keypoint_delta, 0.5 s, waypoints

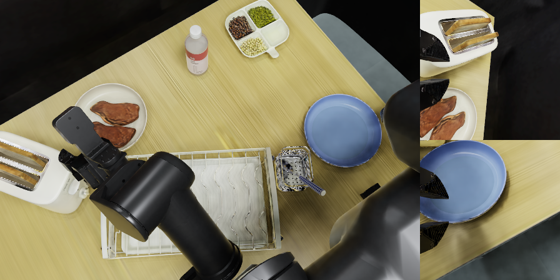R 475 964 368, -36 93 -3, 93 37 7, 33. L -290 799 229, -62 68 39, 65 17 74, 25. Camera 1056, 0 95 30, 100 0 0

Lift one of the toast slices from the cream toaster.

R383431516401429482509527520 L440516513466489477493504449
